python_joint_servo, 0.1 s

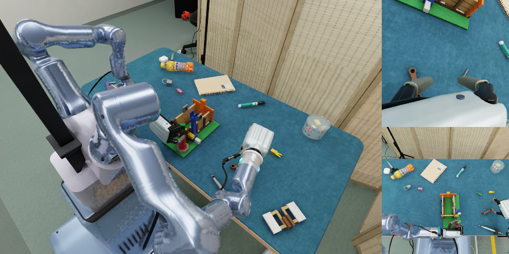R joints -14 -91 64 -83 -156 36 39, 376 -321 164, 29 49 -82, 89 19 42, 38, tips -6 67 134, -4 127 142, -12 86 85, -30 85 81, -49 91 78. L joints -84 -104 23 -84 88 71 91, 269 -98 117, 78 -40 -48, -47 -88 -2, 24, tips -8 71 134, -6 120 141, 5 86 86, 23 87 81, 41 93 79. Camera -130 -521 780, 49 47 -73, 68 -73 0
right.servo_j([-0.240, -1.584, 1.109, -1.443, -2.716, 0.626, 0.677])
right.gripper.move(0.038)
right.move_thumb(-0.006, 0.067, 0.134)
right.move_index(-0.004, 0.127, 0.142)
right.move_middle(-0.012, 0.086, 0.085)
right.move_ring(-0.030, 0.085, 0.081)
right.move_little(-0.049, 0.091, 0.078)
left.servo_j([-1.468, -1.819, 0.395, -1.460, 1.535, 1.235, 1.592])
left.gripper.move(0.024)
left.move_thumb(-0.008, 0.071, 0.134)
left.move_index(-0.006, 0.120, 0.141)
left.move_middle(0.005, 0.086, 0.086)
left.move_ring(0.023, 0.087, 0.081)
left.move_little(0.041, 0.093, 0.079)

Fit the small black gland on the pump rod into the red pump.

right.gripper.move(0.039)
left.servo_j([-1.462, -1.824, 0.396, -1.457, 1.533, 1.235, 1.594])
left.gripper.move(0.000)
